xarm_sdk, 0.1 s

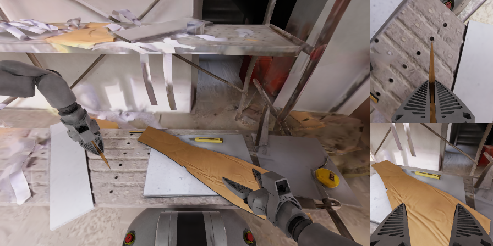R 313 -192 79, 79 21 -58, 26 -97 0, 119. L 438 401 64, -4 -4 -100, -69 73 0, 9. Base. Camera 50 23 630, 71 -1 -71, -1 -100 0
right.set_servo_cartesian([312.6, -191.8, 79.2, -179.9, -54.9, 14.9])
right.set_gripper_position(841)
left.set_servo_cartesian([438.3, 401.2, 63.8, -179.7, -3.3, -136.6])
left.set_gripper_position(64)
base.move(0.0, 0.0, 0.0)

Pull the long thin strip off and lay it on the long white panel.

left.set_servo_cartesian([432.8, 431.1, 60.8, -179.8, -3.8, -137.9])
left.set_gripper_position(32)
